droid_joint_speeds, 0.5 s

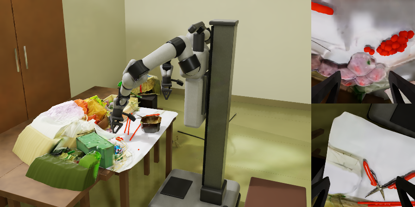R joints -51 87 -68 -131 -79 -59 -31, 249 -250 137, 0 0 -100, -36 93 0, 89. L joints -61 47 -90 -99 -39 8 -55, 412 178 45, 19 15 -97, -60 80 1, 64. Camera -436 1681 831, 34 -87 -34, -93 -37 0

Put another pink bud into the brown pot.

[0.00, 0.00, 0.00, 0.00, 0.00, 0.00, 0.00, 0.00, 0.01, 0.00, 0.01, 0.01, 0.00, -0.01, 0.00, 0.28]
